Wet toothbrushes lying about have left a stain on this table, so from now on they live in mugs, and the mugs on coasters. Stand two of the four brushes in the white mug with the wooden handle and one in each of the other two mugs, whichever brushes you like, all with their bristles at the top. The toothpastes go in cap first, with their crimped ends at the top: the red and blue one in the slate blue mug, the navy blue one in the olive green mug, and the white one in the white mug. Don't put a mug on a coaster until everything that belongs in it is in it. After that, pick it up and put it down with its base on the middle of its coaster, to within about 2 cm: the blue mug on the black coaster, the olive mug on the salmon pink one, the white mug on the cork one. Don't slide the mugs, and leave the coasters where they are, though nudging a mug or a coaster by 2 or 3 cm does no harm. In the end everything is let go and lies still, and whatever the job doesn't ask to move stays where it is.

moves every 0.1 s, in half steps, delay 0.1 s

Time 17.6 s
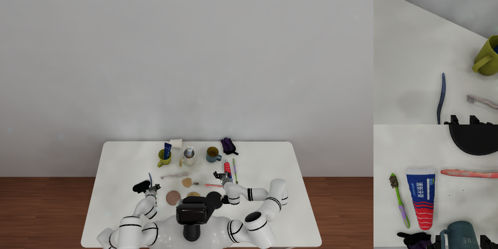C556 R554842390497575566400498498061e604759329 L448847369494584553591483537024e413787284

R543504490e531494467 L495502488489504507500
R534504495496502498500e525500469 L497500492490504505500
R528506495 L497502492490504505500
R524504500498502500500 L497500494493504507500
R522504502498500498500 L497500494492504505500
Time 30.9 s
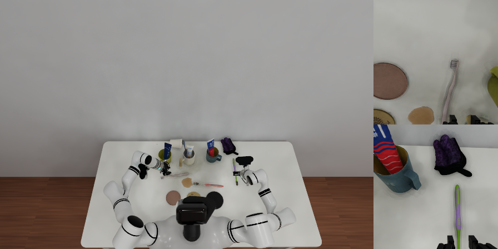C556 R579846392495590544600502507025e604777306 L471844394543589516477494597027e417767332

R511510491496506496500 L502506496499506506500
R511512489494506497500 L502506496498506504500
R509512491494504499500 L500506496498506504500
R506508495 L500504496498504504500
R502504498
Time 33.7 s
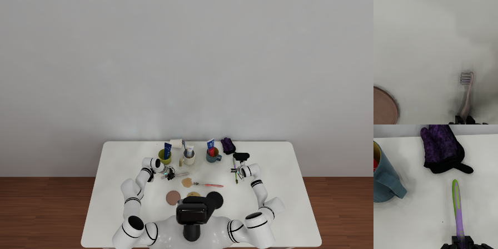C556 R580859402498592538600503497012e595778319 L477868395539591512486493599010e434771336

R477456508488524523490 L498452502
R475458509488524525490 L495432507504506504491
R475456510488526523490 L487426509507510507491
R471458511488526523490 L489430511515518513491
R467458511488524523490 L487440511520524518491
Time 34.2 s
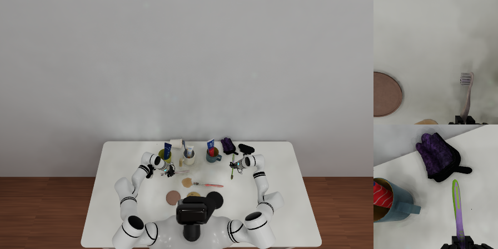C556 R573848404486594530594523473012e594773326 L477854396537592513491489599010e427768336

R467460511488524523490 L489444511522524520491e471466511
R465460511488526525490 L489442515522524520491e473462515
R461462512488526525490 L490438519522526520491
R461464512488526523490 L488442519522526520491
R457462514488526523490 L492446517522526520491
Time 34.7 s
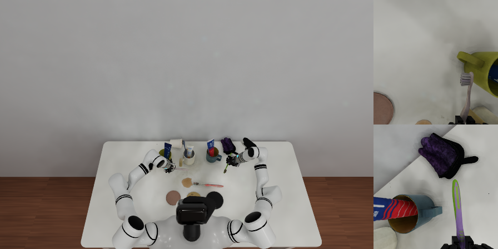C556 R564838406471593525577538448012e591769333 L475839398525594523517472595010e421760339

R457462514488524525490 L490446517522526520491
R457464514488524525490 L492448517522526520491
R457466512488526523490 L490450519522526520491
R453468513488526523490 L492452519520526520491
R451470513488524525490 L490454519520526520491
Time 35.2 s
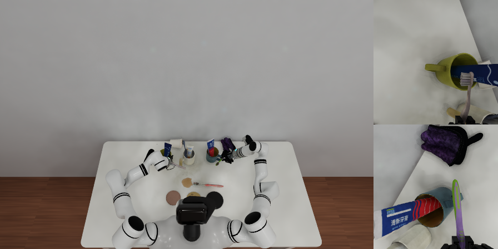C556 R553829409457587524552545427012e588765337 L473827402515592537544461581010e418754340

R451470513488524525490 L492456519522526520491
R451470513488526525490 L490458519522526520491
R451472513488526525490 L490460519522526520491
R451474513490524523490 L490462521522526520491
R449474515490524523490 L492466521522526520491
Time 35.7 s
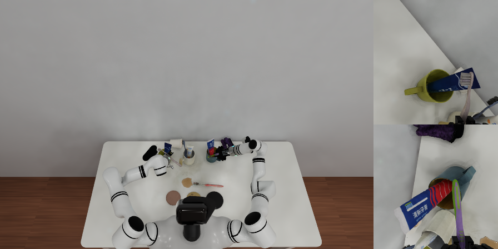C556 R541822412444579526522544413012e585766339 L471816407509586551569458559010e416748341

R449476513490526525490 L492468521522526520491
R451478513490526525490 L492472519520526520491
R453480513488524525490 L492476517520524520491
R455482512488524525490 L492480517520524518491
R455482512488526525490 L492482517520526518491
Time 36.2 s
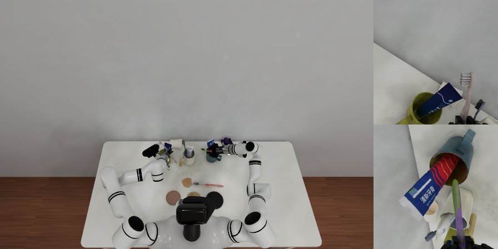C556 R529816416435569533490535407012e580770337 L469809411508576565587463533010e412745340

R457486510488526525490 L490486517522526520491
R459488510490526523490 L491490515522526520491
R461490510490526523490 L491494513520526518491
R461492510488526525490 L491496515520526518491
R463494510488526525490 L489502513520524520491
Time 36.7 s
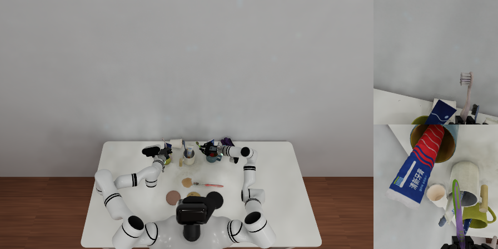C556 R518813419430557543461520410012e574776332 L468807415513564576597476504010e406746336

R467494509490524523490 L491506511520522518491
R480498504493516515490 L495506507511514511491
R484500504495514513490 L494510505509514511491
R485498508493518515490e500516480 L497508508513516513491
R482500504493516515490e504514480 L492512505511514513491
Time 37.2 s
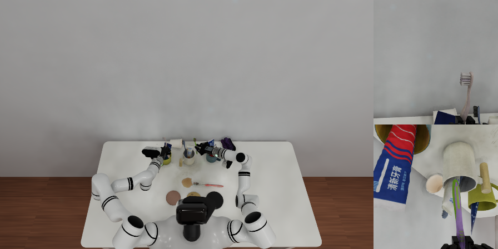C556 R511812421430550551444504418012e568781327 L467808418518555582598490484010e402748331

R496498504497510508490 L498508502507510507491
R497500506497510508490 L498510502507510507491
R490500505495512513490 L496512504509512509491
R488502503493514515490e504512480 L498516502509512511491
R490502503495514513490e512510481 L498514500509512509491
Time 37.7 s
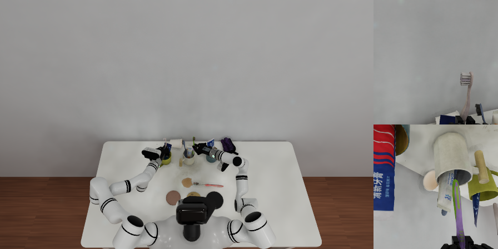C556 R508812422430545556435493424012e567784324 L466810419523550584597501474010e400751328

R503498506499510506490 L500510498505508506491
R509498505 L498506500
hold
hold
hold
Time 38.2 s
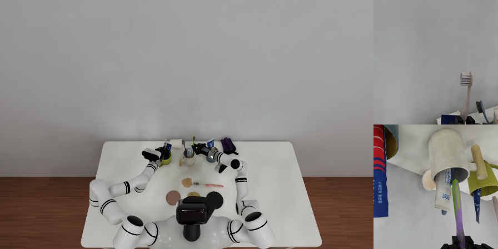C556 R507812422432543559431489428012e568785321 L466811419524548584595505470010e399753326

hold
R500526500
R500552500502498500490
R500572496
R502574498e512500499
R500548498e518498502
R510546503
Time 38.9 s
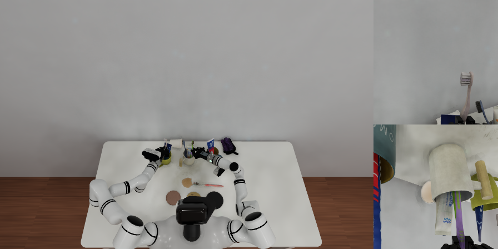C556 R506825422431542558433490427012e568786321 L466811419525548584595505470010e399753326

R509554505
R500558500
R496546500
R496532500
R496524500e505492514
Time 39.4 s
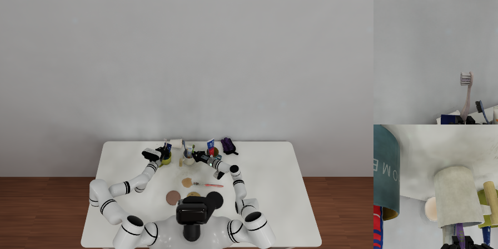C556 R508837422431543559432491427012e568785323 L466811419525548584595505470010e400753326

R496512500500500500515e509494509 L500526498
R506504503500502500515 L498550498
R504500504500500500512 L499570494
L502574496
L504548496e516550476
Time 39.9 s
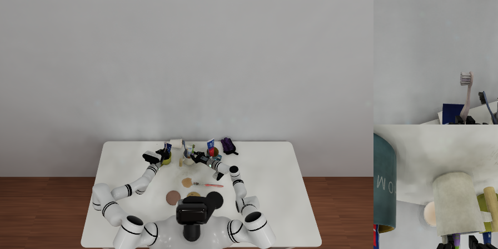C556 R507840422431543559432490427025e569784324 L465821420524547585595506470010e402761324

R518488482 L506544495e518546476
R535480464 L502554498
R544488458496494484500e571508463 L501560492
R538496458491486471500e580484494 L503548494
R543490468493484465500 L504538496
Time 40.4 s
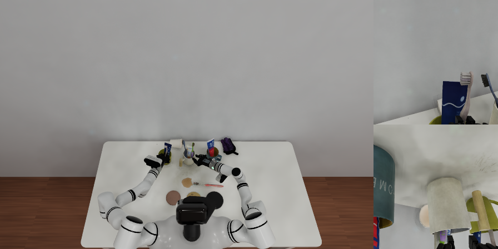C556 R511837414431549554435490425026e577785319 L465834420524548584595505470010e407772318

R539494468492484463500 L504530498
R529496463493480465500 L504514498500500498518
R523496466493480465500 L502506498500498498518
R521500464491482465500 L498502498500498498514
R517498464491480467500
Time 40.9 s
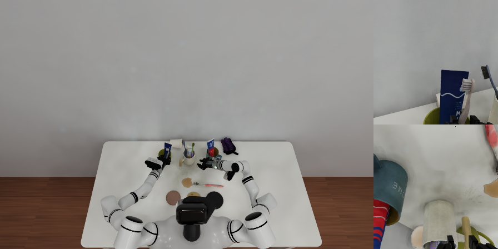C556 R518837404443573538445501416026e587778324 L466838419525548584595505470025e409776315

R517502464491480467500 L492480485
R515504464491482467500 L491460469
R513504467491482469500 L486450459496508502524
R509504469491484471500 L488448455492518505524
R506502481494490478500 L485460471496514504514
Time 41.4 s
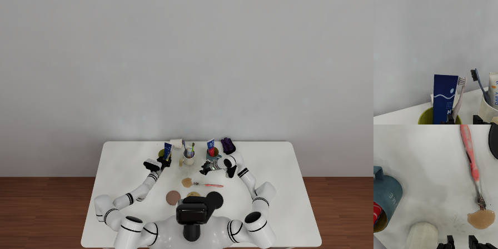C556 R522839393461589522461506408026e586771334 L467831411529550582594503465041e402770315

R506506479492488477500 L498476478495518507500
R511512471489484471500 L515488468489528507500
R507512469489482469500 L524498480489534507500
R505512471489482467500 L525518490489534507500
R504512476489484471500 L530538495488530505500
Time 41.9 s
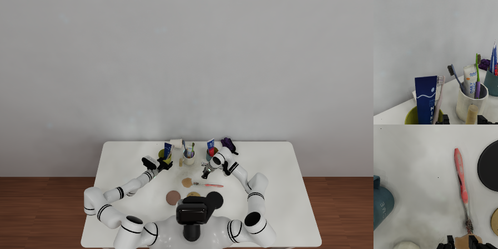C556 R524842386483598510475506403026e577765342 L470828405544558568583504444049e395756319

R502510482492486477500e441488516 L528544499490526503500
R504510483494488478500 L530542495490522503500
R499506488497494488500 L520526494494512501500
R497504494497494492500 L516518498498508500500
R506506495495494488500 L510524499496508502500
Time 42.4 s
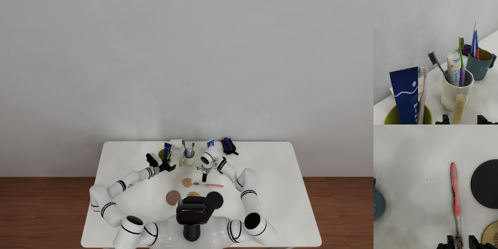C556 R525844382499600504485503401026e565762345 L475837404554564555571502429049e400759323

R503504494495494488500 L510524497496508502500
R499502494497496492500 L510516499498508500500
R501502494497496494500 L508516497498506500500
R504504496497496492500 L508516497496504500500
R504504498497498492500 L508514499498506500500
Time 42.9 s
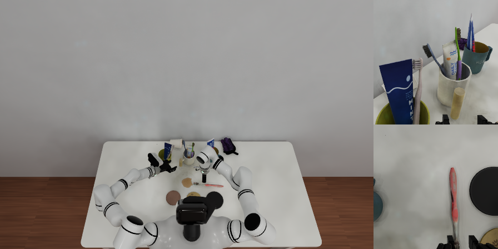C556 R526846380507600501489501401026e560760346 L477842404556566550567501425049e403763324

R500502496497498494500 L508512499
R502502498499498494500 L508512497498504500500
L504508498e507498509
hold
hold
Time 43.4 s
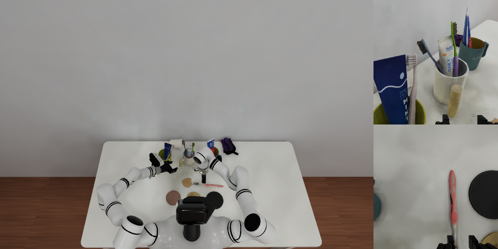C556 R526846380511599500491501400026e556759346 L478845404557567547564500423049e406764326

L496498502
hold
hold
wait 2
R508528497498500502500 L515508515
R518556496 L533516529498498500500
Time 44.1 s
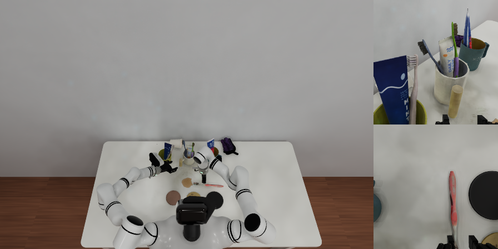C556 R526847380511599500491501400026e556759346 L478845405557567548564500423049e407764326

R518548494 L536510519
R514550495 L540510516
R514562497 L535520529
R515562492 L543520526
R507552493 L544520516
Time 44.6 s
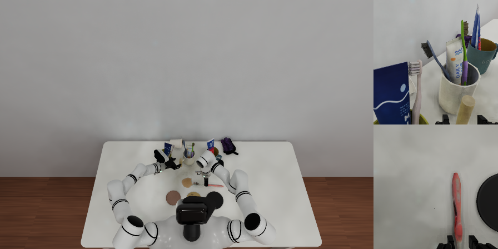C556 R531861380510599499491500400026e556764343 L484849412556568548565500424049e416767331

R504538498 L533518511
R502526498 L527514507
R498512500500498500474 L518508502500500498460
R498504498498498500474 L512502499500500498460
R496500500500500502485 L504500498500500500464
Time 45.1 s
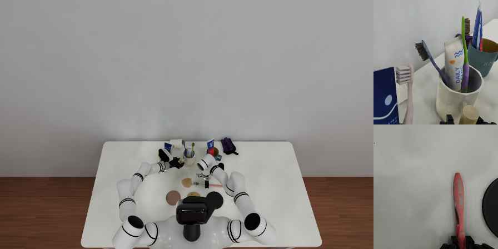C556 R532868379511599499492500400014e554766342 L490852415557567548565500424029e426771334

R496500500500502502487 L500500500500500500480
R500476502500500500487e519488512 L500500500500500500480
R500452504500500500487 L500502500500500500480
R498434516505504510490
R504430522512510517490
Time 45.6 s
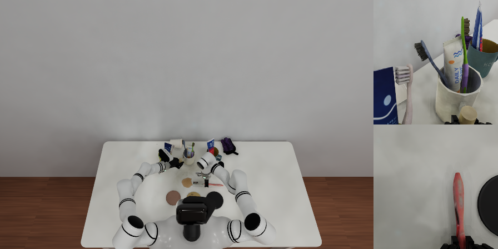C556 R531862379509600499491500400013e558764343 L490852415557567548565499424021e426771334

R511458513507508511490
R514462517510510515490 L500492500
R502448522517516527490 L500482500
R511438531519518530490 L498468502
R515442535519518528490 L495460507
